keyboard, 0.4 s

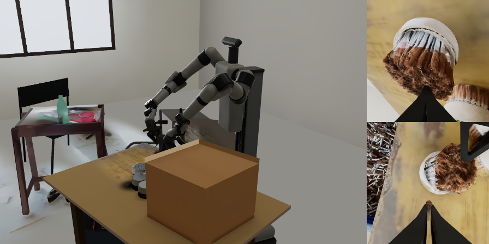R -152 757 1730, 33 78 -53, -56 -29 -78, 4. L -124 773 1624, -46 87 17, 49 40 -77, 0. Camera 835, 0 34 94, 100 0 0

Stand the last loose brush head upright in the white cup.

R> d12 s7 k3 e5 l7 x4
